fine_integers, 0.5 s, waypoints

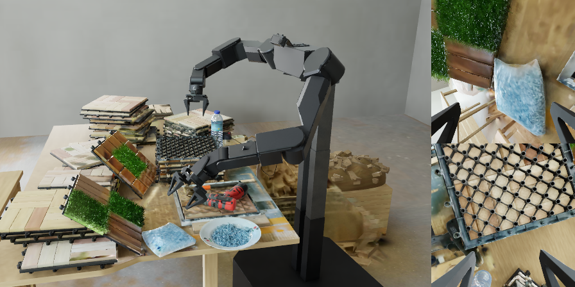R 342 -378 249, 19 37 -91, 88 -47 0, 72. L 605 249 119, 72 3 -69, -68 -11 -72, 99. Camera 984 1687 878, -32 -88 -34, -94 34 0
34205,-37770,24863,-24574,-14787,-5362,7193,60505,24927,11906,-18560,16345,-7612,9901

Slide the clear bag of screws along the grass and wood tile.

34179,-37785,24825,-24618,-14774,-5339,7240,60694,27934,10174,-18262,15694,-7372,9997
